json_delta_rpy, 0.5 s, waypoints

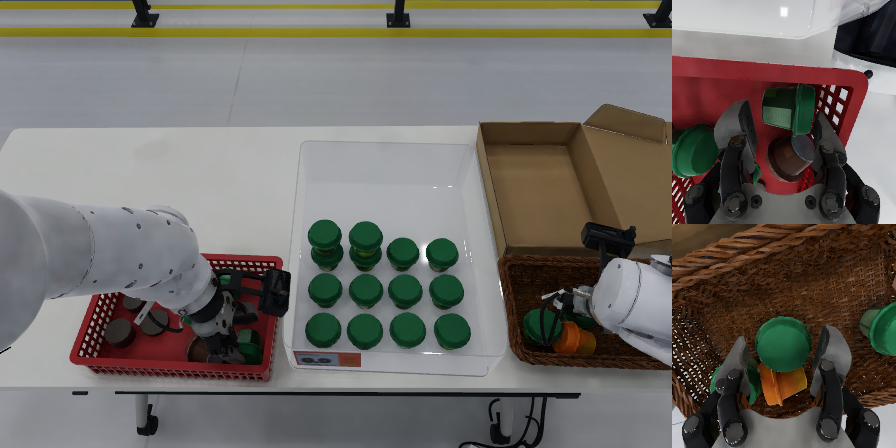R 495 -369 50, 41 -14 -90, -32 -95 0, 72. L 435 183 47, -10 -30 -95, -99 -4 11, 61. Camera 153 18 773, 57 2 -82, 1 -100 -2

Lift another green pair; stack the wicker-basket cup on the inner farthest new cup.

{"right": {"position": {"x": -0.5, "y": -1.1, "z": -5.2}, "rotation": {"roll": -0.1, "pitch": 0.3, "yaw": -0.1}, "grip": 0.61}, "left": {"position": {"x": -0.5, "y": -1.3, "z": -3.7}, "rotation": {"roll": 0.0, "pitch": 0.1, "yaw": 0.0}, "grip": 0.52}}
